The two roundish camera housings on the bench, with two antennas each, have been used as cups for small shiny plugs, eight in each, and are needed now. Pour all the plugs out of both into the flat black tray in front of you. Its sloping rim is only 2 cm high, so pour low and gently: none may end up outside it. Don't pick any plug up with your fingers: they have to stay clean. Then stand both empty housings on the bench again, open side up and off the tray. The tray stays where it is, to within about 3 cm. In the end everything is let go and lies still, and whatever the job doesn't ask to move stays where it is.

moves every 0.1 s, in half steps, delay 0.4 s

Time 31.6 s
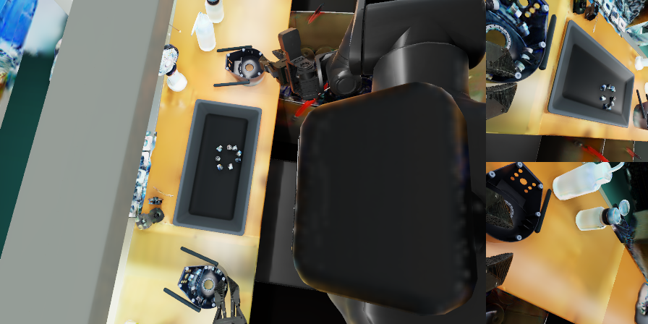C580 R519729383466564569589500545034e574623366 L486735207489565575599500515008e557638140

L504496560502494500494
L505494583502490500494
L504486609504484497494
L502482622503480493494
L499472627503476485494
L492464622506470480494
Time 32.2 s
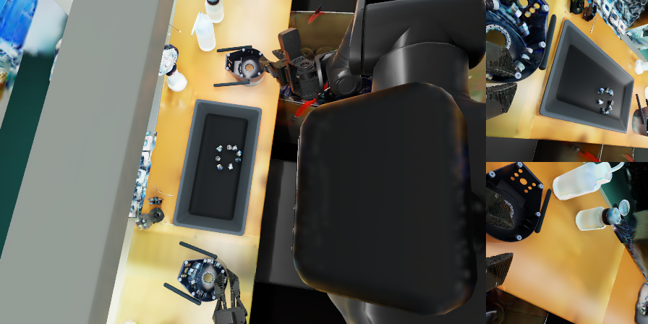C580 R519729383466564569589500545034e574623366 L486735217485565574598500520008e559640144

L483454618508468480494
L484456611508468478494
L479452606508466480494
L479450600510466480494
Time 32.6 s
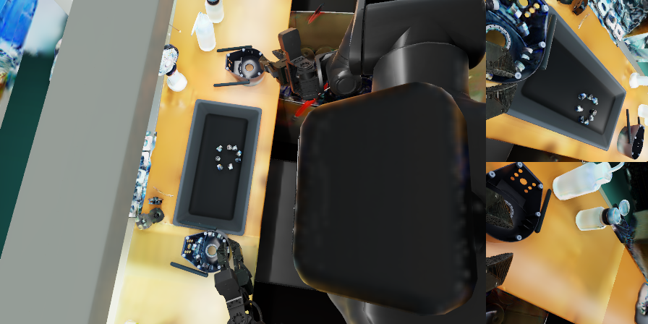C580 R519729383466564569589500545034e574623366 L486732240478567571592489539008e565646156

L480450594512466479494e497524588
L477452588512464477494e493518587
L477456578512466477494
L475456577514466479494
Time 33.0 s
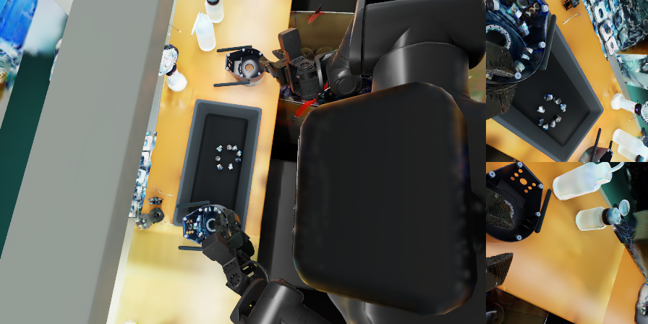C580 R519729383466564569589500545034e574623366 L484725258473569568578474557008e568653173

L476468562514464479494
L474476552512466479494
L477482546512466479494e465512499
L478484541514468479494
